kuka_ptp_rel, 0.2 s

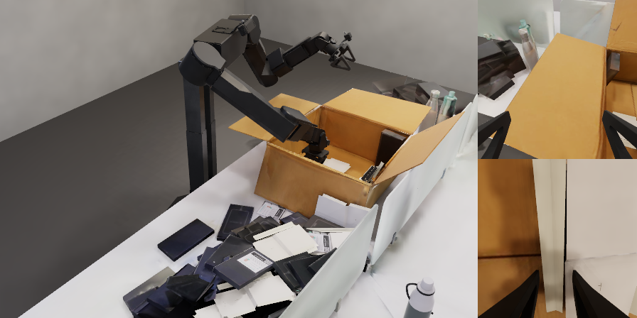R joints -55 -7 111 -52 -65 -2 58, 500 100 23, 6 -2 -100, 95 -30 7, 37. L joints 8 -37 24 110 43 -6 -71, 543 443 387, 85 0 -53, -1 -100 -1, 99. Torso joints 20. Base. Camera 838 -1622 1249, -31 76 -56, 93 38 0

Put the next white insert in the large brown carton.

R: PTP_REL {A1 -0.74, A2 0.02, A3 -0.51, A4 -1.63, A5 -0.49, A6 -1.45, A7 1.76}
R: GRIP(38.2)
